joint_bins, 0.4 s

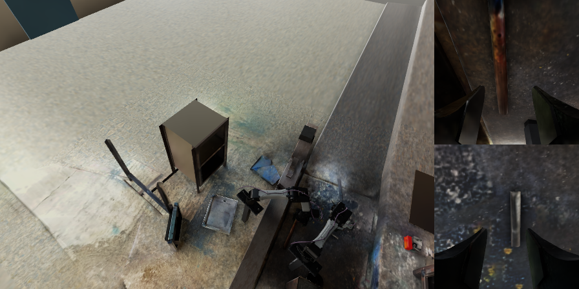R joints 4 168 111 -31 43 88, 467 -309 174, 6 -68 -73, -100 -10 1, 50. L joints -48 161 93 -17 -4 -64, 270 -79 155, 12 -2 -99, 27 -96 6, 60. Camera -626 -111 1971, 40 47 -79, 76 -64 0

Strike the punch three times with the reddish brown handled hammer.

done
